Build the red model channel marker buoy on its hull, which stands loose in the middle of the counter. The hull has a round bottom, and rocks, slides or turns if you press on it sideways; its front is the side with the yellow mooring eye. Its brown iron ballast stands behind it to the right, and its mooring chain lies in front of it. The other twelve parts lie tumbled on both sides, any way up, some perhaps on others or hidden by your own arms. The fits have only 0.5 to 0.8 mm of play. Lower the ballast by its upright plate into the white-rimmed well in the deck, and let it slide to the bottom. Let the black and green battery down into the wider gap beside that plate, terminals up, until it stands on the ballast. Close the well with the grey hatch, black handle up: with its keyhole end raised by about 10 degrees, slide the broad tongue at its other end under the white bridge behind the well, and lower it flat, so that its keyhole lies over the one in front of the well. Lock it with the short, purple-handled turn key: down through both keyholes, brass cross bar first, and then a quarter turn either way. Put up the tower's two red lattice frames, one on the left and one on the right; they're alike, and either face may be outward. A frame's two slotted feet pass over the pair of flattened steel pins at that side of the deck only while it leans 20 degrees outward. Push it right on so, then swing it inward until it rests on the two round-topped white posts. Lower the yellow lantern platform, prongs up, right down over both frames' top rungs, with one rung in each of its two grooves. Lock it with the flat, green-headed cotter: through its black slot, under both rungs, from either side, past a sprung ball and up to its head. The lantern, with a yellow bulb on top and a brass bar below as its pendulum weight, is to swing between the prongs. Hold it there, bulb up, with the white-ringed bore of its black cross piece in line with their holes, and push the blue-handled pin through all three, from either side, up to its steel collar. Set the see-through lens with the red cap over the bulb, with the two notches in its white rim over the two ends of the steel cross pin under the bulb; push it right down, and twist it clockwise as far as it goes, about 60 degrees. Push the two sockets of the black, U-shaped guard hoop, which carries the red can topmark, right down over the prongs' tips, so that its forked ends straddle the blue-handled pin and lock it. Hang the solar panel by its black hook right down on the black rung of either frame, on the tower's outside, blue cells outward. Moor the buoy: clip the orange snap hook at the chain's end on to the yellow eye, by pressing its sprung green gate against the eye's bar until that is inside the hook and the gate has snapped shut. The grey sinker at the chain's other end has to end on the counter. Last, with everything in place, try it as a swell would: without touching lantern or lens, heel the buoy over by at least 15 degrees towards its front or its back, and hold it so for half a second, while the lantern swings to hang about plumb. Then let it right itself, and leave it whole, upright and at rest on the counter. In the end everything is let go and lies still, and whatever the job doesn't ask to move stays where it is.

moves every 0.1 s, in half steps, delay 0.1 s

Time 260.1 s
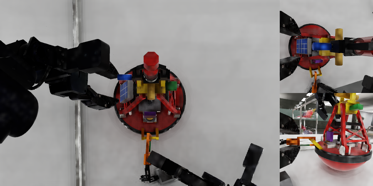C575 R503746278415520549522598497025e604676199 L484732313557582500501500400046e410667235

R533492480492500487500 L401500495
R545486474489500479500 L420502500
R549486469483500472500 L476500502
R554476466483500472500 L506498499
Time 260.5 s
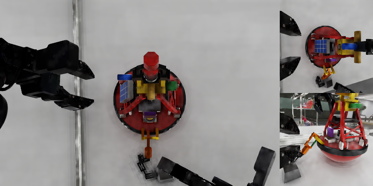C575 R512746273420538547537592488025e613669197 L471732312557582500501500400046e405666232

R556472462485500476500 L506498499
R563466460487500480500
R568462456489500482500
R543468473504492465500
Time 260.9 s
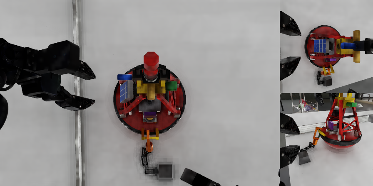C575 R526740266428555543552583480025e623656196 L472732312557582500501500400046e405666232

R516474489516484449500
R477462517524486448505
R456460535529490449505e460562493
R430452555535494454500e428602493
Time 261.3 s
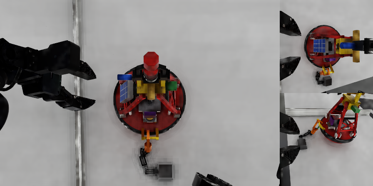C575 R526736268452574547583556497028e623656197 L472732312557582500501500400046e405666232

R421454568538496456500
R415456576543500460500
R416462577546504462500
R425476569547508465500
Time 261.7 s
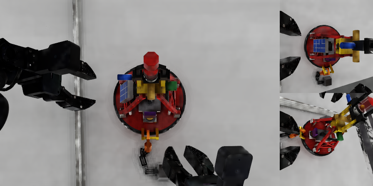C575 R513728284477567571597524508029e604676199 L472732312557582500501500400046e405666232

R432482566550510467500
R450496555553514473500
R465504546554516478500
R483516519528508486500
